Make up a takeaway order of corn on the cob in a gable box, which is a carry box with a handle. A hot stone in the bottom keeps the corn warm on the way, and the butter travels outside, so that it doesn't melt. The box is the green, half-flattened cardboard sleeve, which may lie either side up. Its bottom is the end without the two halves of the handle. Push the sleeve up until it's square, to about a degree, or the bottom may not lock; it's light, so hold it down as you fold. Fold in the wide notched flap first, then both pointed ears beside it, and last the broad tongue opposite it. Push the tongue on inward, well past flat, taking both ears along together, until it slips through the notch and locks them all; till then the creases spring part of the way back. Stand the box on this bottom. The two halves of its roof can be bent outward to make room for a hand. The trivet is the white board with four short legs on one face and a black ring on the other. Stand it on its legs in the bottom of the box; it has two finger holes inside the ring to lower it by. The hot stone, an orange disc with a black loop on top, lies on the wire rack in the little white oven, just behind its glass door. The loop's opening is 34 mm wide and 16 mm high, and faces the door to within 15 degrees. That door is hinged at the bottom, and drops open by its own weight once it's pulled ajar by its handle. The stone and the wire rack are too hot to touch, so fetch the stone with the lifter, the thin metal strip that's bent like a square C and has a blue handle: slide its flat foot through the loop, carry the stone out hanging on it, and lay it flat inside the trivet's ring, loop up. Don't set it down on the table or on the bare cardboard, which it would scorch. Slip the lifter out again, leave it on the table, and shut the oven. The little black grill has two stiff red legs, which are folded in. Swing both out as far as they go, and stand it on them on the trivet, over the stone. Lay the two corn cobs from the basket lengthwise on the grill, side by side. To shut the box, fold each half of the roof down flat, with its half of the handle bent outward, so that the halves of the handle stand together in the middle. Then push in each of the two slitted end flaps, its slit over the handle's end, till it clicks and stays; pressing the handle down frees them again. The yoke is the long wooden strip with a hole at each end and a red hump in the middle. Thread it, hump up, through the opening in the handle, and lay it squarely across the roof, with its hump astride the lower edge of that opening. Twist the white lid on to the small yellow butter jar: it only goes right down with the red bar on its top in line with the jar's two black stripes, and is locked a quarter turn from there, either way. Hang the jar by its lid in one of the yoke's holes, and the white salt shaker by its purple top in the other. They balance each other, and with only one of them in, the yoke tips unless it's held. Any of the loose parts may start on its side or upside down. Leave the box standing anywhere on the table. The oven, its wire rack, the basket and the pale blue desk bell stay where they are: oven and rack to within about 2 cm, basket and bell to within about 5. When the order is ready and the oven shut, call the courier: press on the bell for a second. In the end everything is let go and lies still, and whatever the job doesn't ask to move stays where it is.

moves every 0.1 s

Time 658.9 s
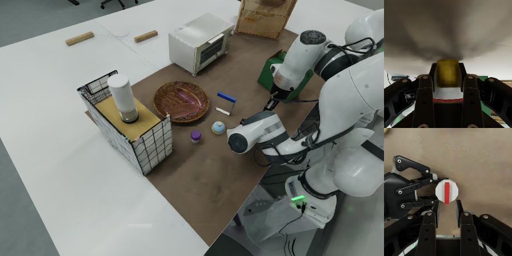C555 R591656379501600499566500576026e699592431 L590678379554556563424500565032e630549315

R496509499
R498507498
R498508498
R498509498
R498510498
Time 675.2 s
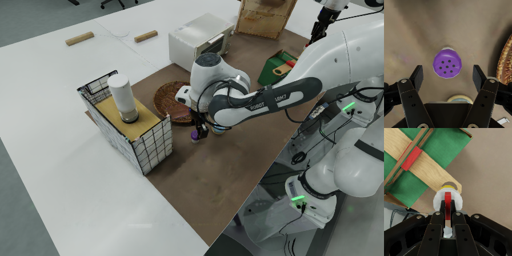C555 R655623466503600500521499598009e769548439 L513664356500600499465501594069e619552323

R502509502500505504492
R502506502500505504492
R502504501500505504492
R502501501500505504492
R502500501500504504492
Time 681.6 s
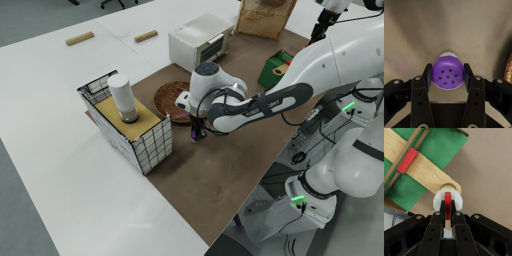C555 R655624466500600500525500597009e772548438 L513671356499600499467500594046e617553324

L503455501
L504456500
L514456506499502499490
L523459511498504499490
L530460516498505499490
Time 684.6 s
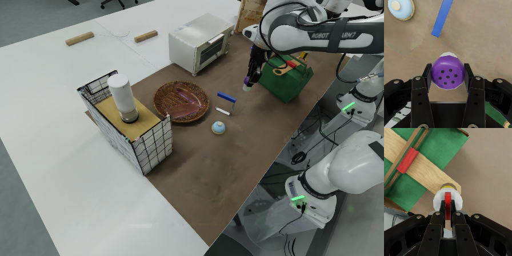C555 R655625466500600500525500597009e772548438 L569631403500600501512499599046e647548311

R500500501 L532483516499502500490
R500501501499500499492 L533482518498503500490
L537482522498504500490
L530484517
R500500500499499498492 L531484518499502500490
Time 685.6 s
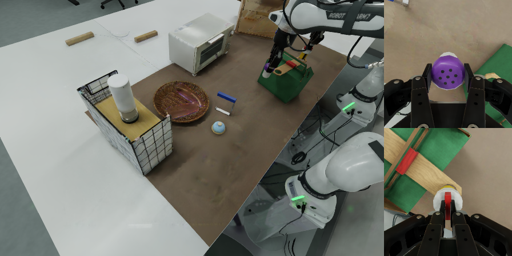C555 R655626466501600499525501597009e770548439 L592625419499600502529499596046e649548312

R502498500499499496492 L534486526498504499490
R502498500499499497492 L527487521498502499490
R502497500499499497492 L528487522498502499490
R502497501 L529487524497502500490
R502497501 L533486527497503500490
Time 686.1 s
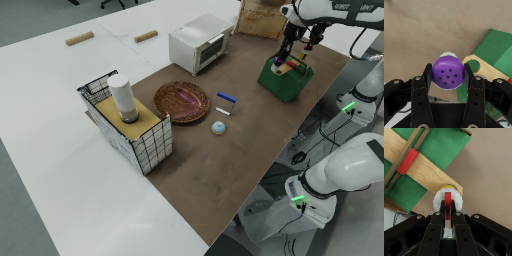C555 R654626466503600498525501597009e769548440 L602622427500600502536498593046e649548314

R503497501 L527488522497502500490
R503497501 L524495520498501500490
R503497501 L519500517498501500490
R503497501 L517503515
R503497501 L514503514498499500490
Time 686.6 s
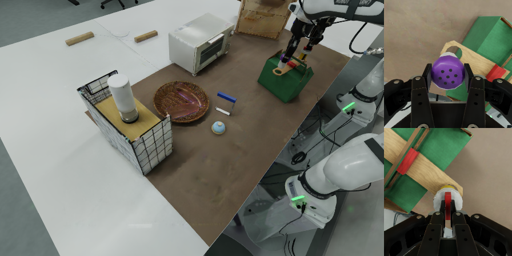C555 R654626466503600498525502597009e769548440 L613623435500600501543499590046e647548318

R503497501 L508504511
R502497501 L503505508
R501498502 L499505506500497501490
R501499502 L499506504500496501490
R501500502 L499506503500496501490
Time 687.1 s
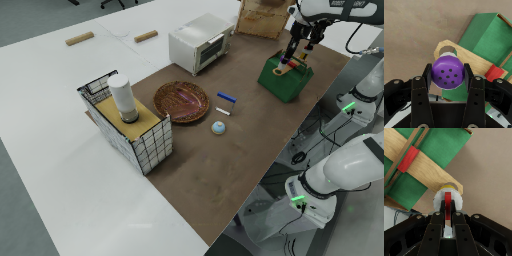C555 R655625466504600497525502597009e768548440 L615626437501600500544499590046e646548321

L500507502500496502490
L500507501500496502490
L500505500500497502490
L500502500500497502490
L499499500500496502490
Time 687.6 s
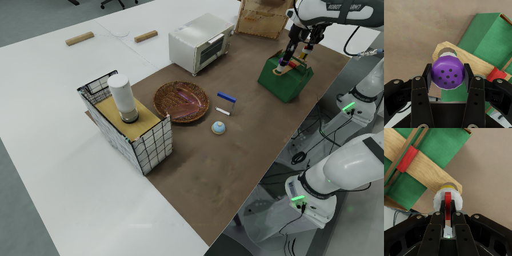C555 R655625466505600498525501597009e768548440 L615629437501600500544499590046e646548321

L499498500500496502490
L499497500500496502490
L499497500500496502490
L499497500500496502490
L499497500500496502490
L499497500500496502490
L499497500500497502490
L498497500
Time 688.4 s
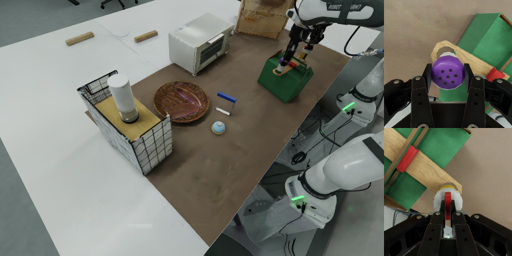C555 R655625466505600498525501597009e768548440 L615629437501600500542499591046e646548321

L497497499
L496498499
L496498499
L496498499
L496498499
L496498499
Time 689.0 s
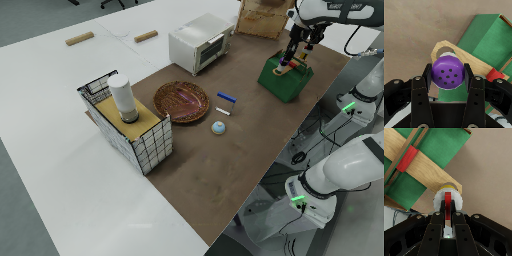C555 R655625466505600498524501597009e768548440 L615629437500600500541500591046e646548321

L496498499
L498498499
L499498499
L500498500
L500498500
L500498500
L499498499
L499498499
L499498499
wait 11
R499502500 L500502499
R499504500 L500504499
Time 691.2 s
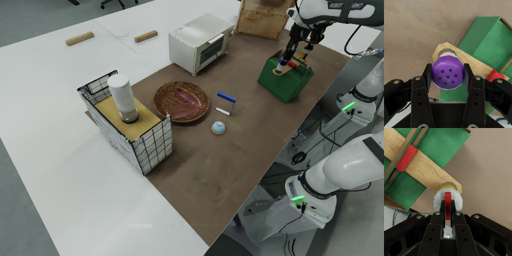C555 R655626466505600498525501597009e769548440 L614628437499600501541500591046e646548321

R499505500 L500506499
R499506500 L500508499
R498507500 L500510499
R497507500 L500511500
R496508500 L500511501
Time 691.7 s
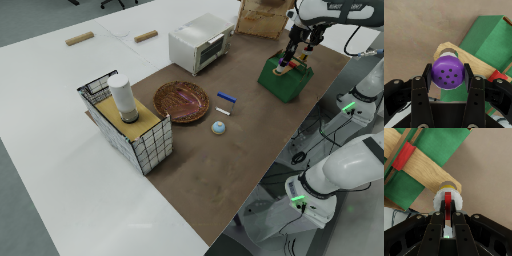C555 R656627466506600498525501597009e769548440 L615630436500600500541501591046e646548321

R496508500 L500511502
R496508500 L500512503
R496508500 L500512504
R497507499 L500511504
R497507499 L500510504
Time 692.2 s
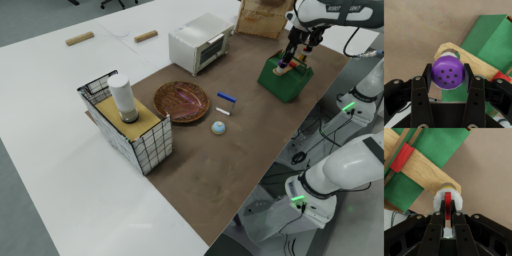C555 R656628467505600498525501597009e769548440 L615631436500600499541501591046e646548321

R497507499 L500509504
R498507499 L500508504
R498507499 L500508504
R498508499 L500507504
R498508499 L500507503
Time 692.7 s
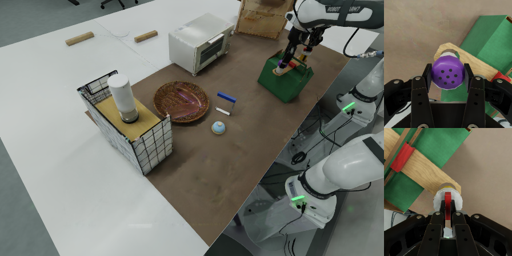C555 R656628467505600498525501597009e769548440 L614632436499600500541500591046e646548321

R498508499 L500507503
R497506499 L500505501
R496504499 L500501501
R497503498 L500498501
R497503498 L500498501
R497503498 L500498501
R497503498 L500498501
R497503498 L500498501
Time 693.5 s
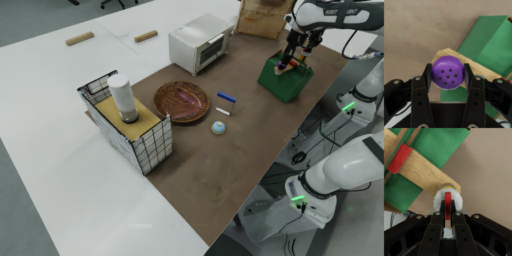C555 R656629467505600498525501597009e769548440 L615634437499600500541500591046e646548321

R497503498 L500498501
R497503498 L500498501
R498503498 L500498501
R498502498 L500498500
R498502498 L500498500
R498502498 L499498500
R498502498 L499498500
R498502498 L500498500
R498502499 L500498500
R498502499
R498501499
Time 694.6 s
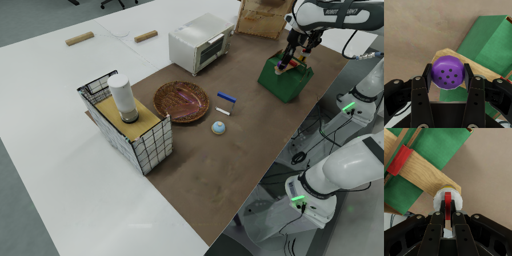C555 R655630466505600498524501597009e768548440 L615634437499600500541500591046e646548321

hold
R499497500
R500495500
R500495500
R500495500
R500495500
R500495500
R500495500
R500495500
R500495500
R500495501
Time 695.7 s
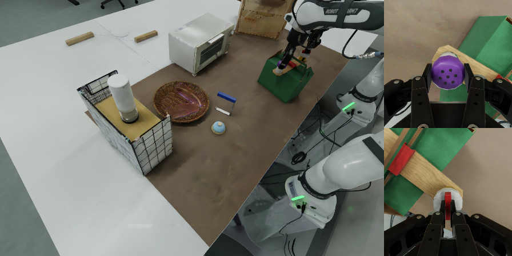C555 R655631466505600498524501597009e768547440 L614633437499600500541500591046e646548321

R500496501
R501498500
hold
hold
hold
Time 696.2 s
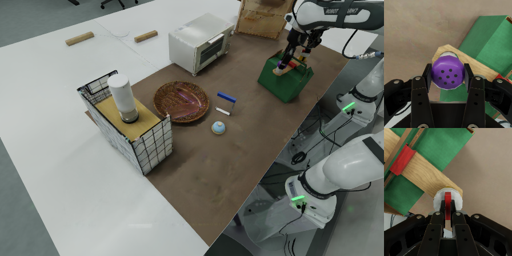C555 R655630466504600498524501597009e768548440 L615633437499600500541500591046e646548321

hold
hold
hold
hold
hold
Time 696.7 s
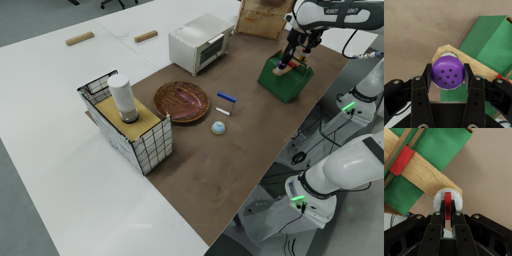C555 R655630466504600498524501597009e768548440 L615633437499600500541500591046e646548321

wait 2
R501504500 L500505500
R501508500 L500509501
R500508500 L500509501
R500511500 L500512501
R499513500 L499514501
R499514500 L499514501
R498515501 L499515501
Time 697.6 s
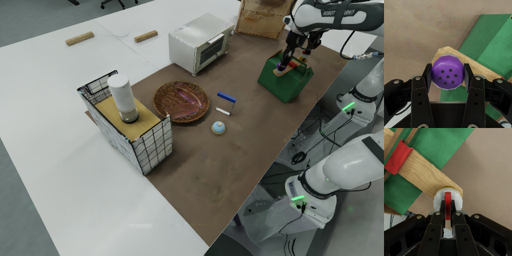C555 R656632466506600497525501597009e768547440 L615636437500600499541501591046e645549323

R497515501 L499515502
R496515501 L499515502
R496512501 L499513502
R496510501 L499510502
R495507501 L498507502
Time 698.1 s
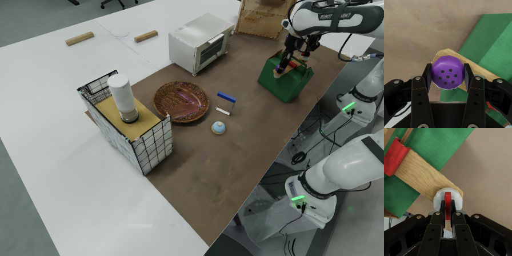C555 R657635466506600497525501597009e768547441 L615639437500600498541501591046e645549323

R495506501 L498505502
R495506501 L498505502
R495506501 L499505502
R495506501 L499505502
R497505501 L499505501
R498504501 L499504500
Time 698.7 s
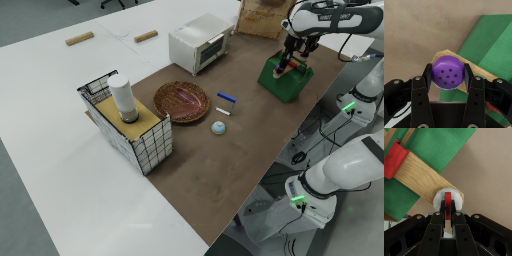C555 R656636466505600497525501597009e768547441 L615639437500600499541501591046e645549323

L499503500
L499502500
hold
hold
R500500500500500500520 L500501500501500500520
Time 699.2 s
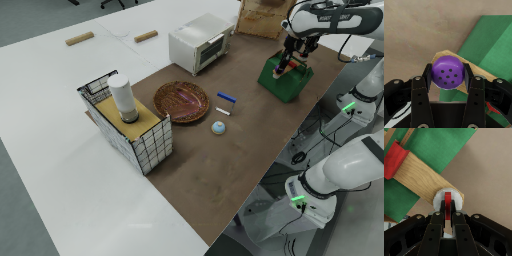C555 R655636466505600497525501597009e767547441 L615640437500600500541500591046e645549323

R500500500500500500520 L500501500501500500520
R500500500500500500520 L500501499500500500520
R500500500500500500509 L500501499500500500515
hold
hold
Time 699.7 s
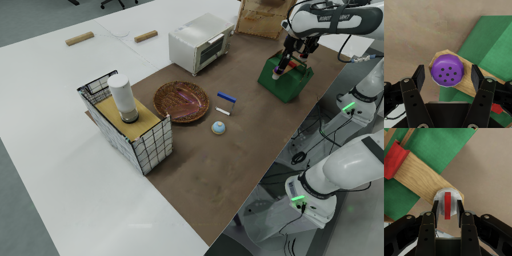C555 R655636466504600498525501597028e768547441 L615640437500600500541500591065e645549323

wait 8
R500477500 L499477500
R499455501 L499454500
R507446509498500502500 L490449491500499500500
R516445517497500504500 L481452482500497500500
R522455521495499504500 L477465476499497499500
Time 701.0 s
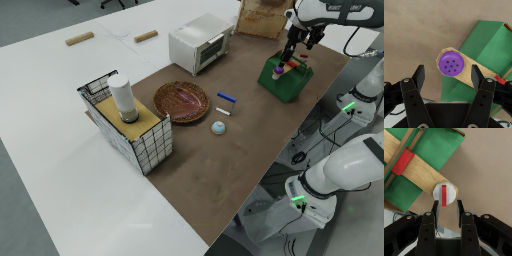C555 R656624469501600497526503597028e770548440 L611628436499600501539499592065e646548320

R529472525493498505500 L472484471499497499500
R532485527491497507500 L470499469498497498500
R536495530491497508500 L469509467498496498500
R530500521493498506500 L479510473498498498500
R530501521493498506500 L479510473499498499500
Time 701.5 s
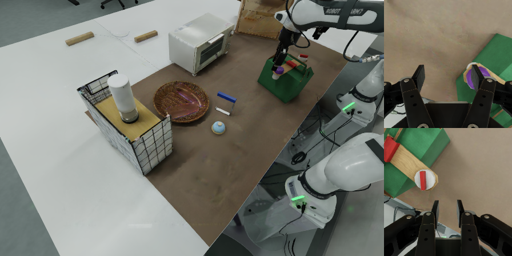C555 R665619481494599488525513596028e778548438 L600628426499600499533501594065e647548316

R530502522493497508500 L477510473500498499500
R533502527492497509500 L472512470501497500500
R526501521494498508500 L478509476
R527501522494498509500 L477510474501498500460
R527501522494497510500 L475510473501497500460
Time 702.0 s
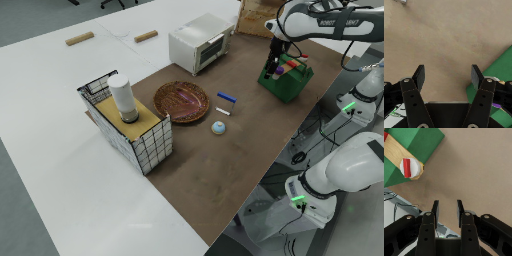C555 R675619490487597480523523595028e783549437 L590633418500600499528501596057e648548314

R531501527493497511500 L470512470501497500460
R524501521494498509500 L476509476501498500460
R525501522494498509500e507502495 L476509475501498501468
R526501522493497509500e505502497 L474510474501498501474
R530501526492497510500 L470512470501497501489
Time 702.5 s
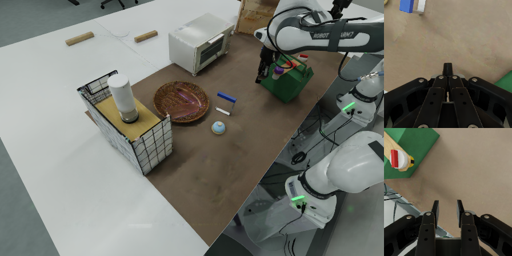C555 R684620501477593473520532593028e787550437 L580638409500600499522500598001e648548312

R525500519493497508500 L477509476
R516498509495498505500 L476510475500498500500
R507498500497497503500 L475510474500498500500
R502497495498497501500 L470512471500497501500
R502498494498497501500 L476509478
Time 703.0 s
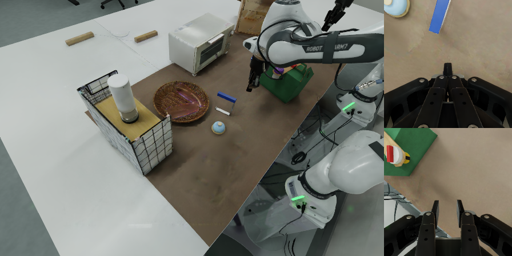C555 R689621505473591469518536591028e787550437 L570642399500600500516500599000e647548311

R502498495498497501500 L475510477500498500500
R501498495499497501500 L474512476500498500500
R501498495499497501500 L468514473500498500500
R501498495499497501500 L475512479
R501498495499497501500 L473513479500498500500
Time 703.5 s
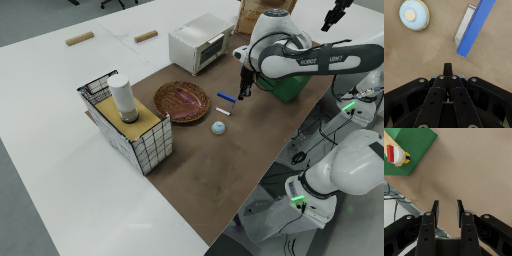C555 R689621505473591469518536592028e787550437 L560646390500600500511500599000e646548311

R501498495499497501500 L471514478500498500500
R501498496 L467516475500497500500
R501498497 L474513480
R501498498 L473515480499498499500
R501498499 L471516479499498499500
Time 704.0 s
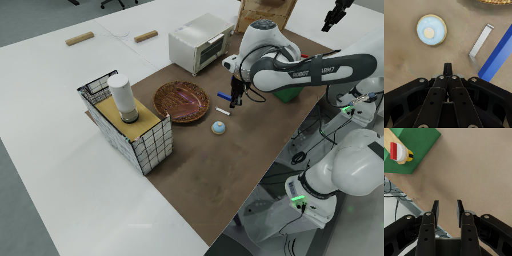C555 R689621504473591468515537592028e787550437 L551651382500600500505500600000e643548312

R501498500 L468518477499498499500
L473515481
L479519486499499500500
L484520492
L488521495
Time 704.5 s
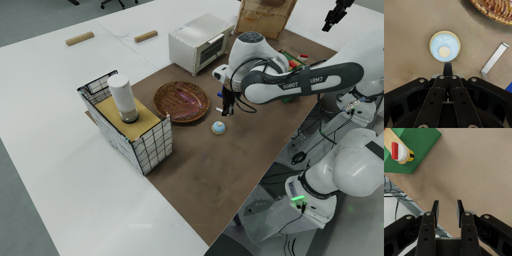C555 R689620504473591468515537592028e788550437 L543657375500600500501500600000e638548315

L491518496
L494517497
L495514497
L496513498
L497512498
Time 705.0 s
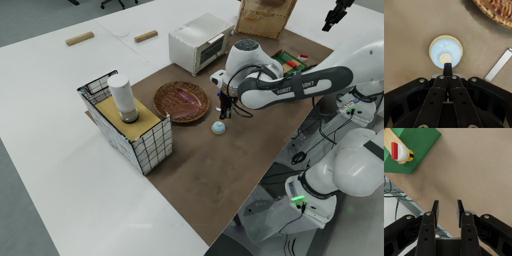C555 R689620504473591468515537592028e788550437 L542662375500600500501500600000e636548317

L497512498
L497512498
L497512498
L497509498
L497506498
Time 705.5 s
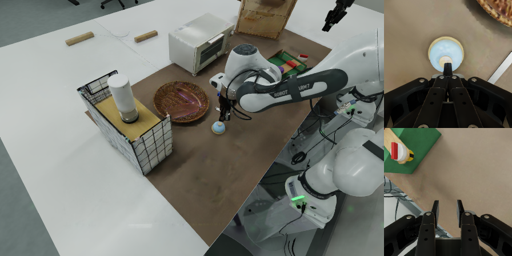C555 R689620504473591468515537592028e788550437 L542666375500600500501500600000e634548318

L497504498
L497502499
L497502499
L498502500
L498501500
L498501500
L498501500
L498501500
L498501500
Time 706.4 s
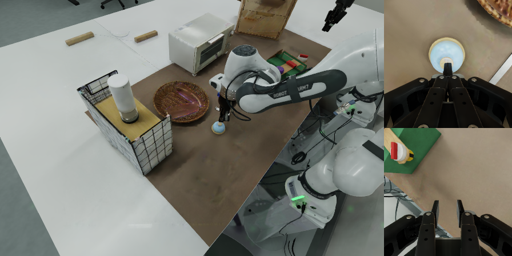C555 R689620504473591468515537592028e787550437 L542666374500600500502500600000e634548318

L498501500
hold
hold
hold
L499499502
L500499502
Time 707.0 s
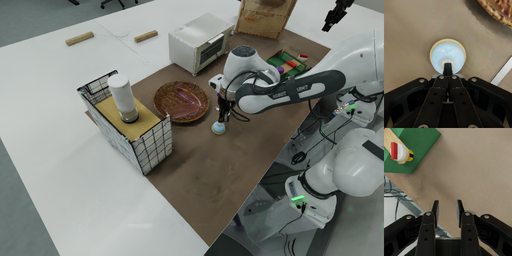C555 R689620504473591468515537592028e787550437 L541667374500600500503500600000e634549318

hold
hold
hold
hold
hold
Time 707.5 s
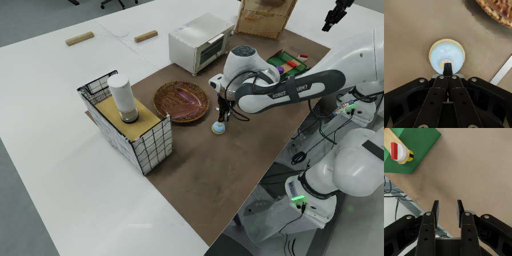C555 R689620504473591468515537592028e787550437 L541666374500600500503500600000e634549318

hold
hold
hold
hold
hold
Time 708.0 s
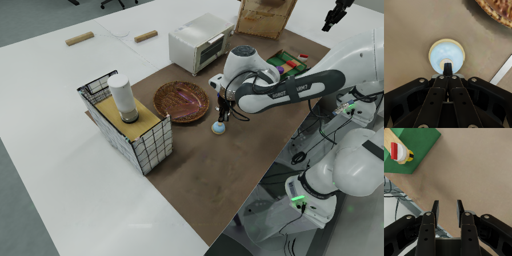C555 R689620504473591468515537592028e787550437 L541666375500600500503500600000e634549318

hold
hold
hold
hold
hold
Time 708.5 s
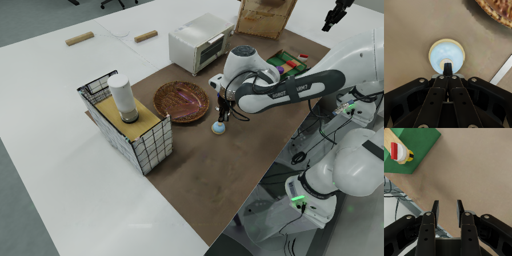C555 R689620504473591468515537592028e787550437 L541666375500600500503500600000e634549318

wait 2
L500502500
L500504500
L500506500
L500508500
L500508500
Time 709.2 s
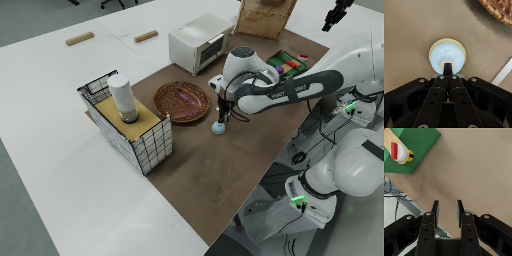C555 R689620504473591468515537592028e787550437 L542668374501600499503501600000e633549319

L500509500
L499509501
L499509501
L499510501
L499511501
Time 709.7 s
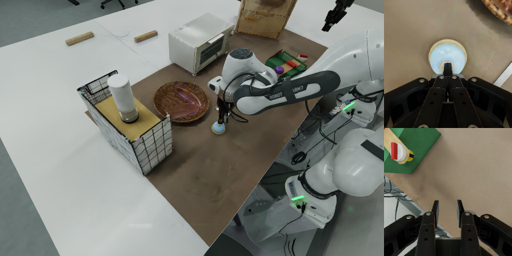C555 R689620504473591468515537592028e787550437 L542669374501600499503501600000e632549319

L500513501
L500516500
L501516500
L501516500
L501516500
L501516500
L502516499
L502516499
L502516499
L502516499
L502516499
L502516499
L502516499
L502516499
L502516499
L502516499
L502516499
L502516499
L502516499
L502516499
L502494499
L502472499
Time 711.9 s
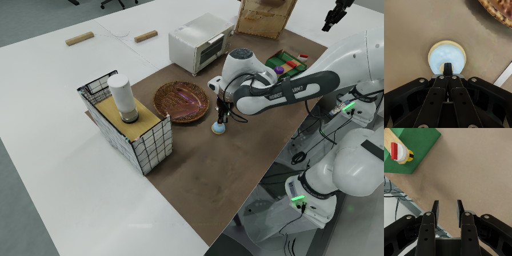C555 R689620504473591468515537592028e787550437 L541669375500600499503501600000e632549319

L502451499501499500540
L502432499501499500540
L503422498501499501540
L504420497501499501526
L505444496500499501513
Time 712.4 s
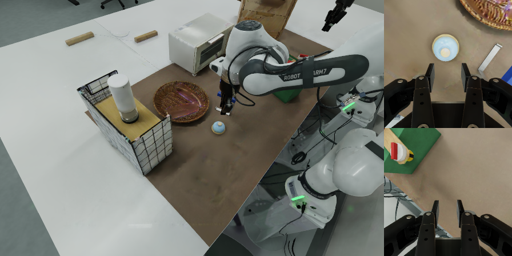C555 R689620504473591468515537592028e787550437 L540646375501600500503500600039e638548314

L504469496
L504490496
L503500497
L503501497
L503501497
L502501497
L502501497
L502501498
L502501498
L502501498
L502501498
L502501498
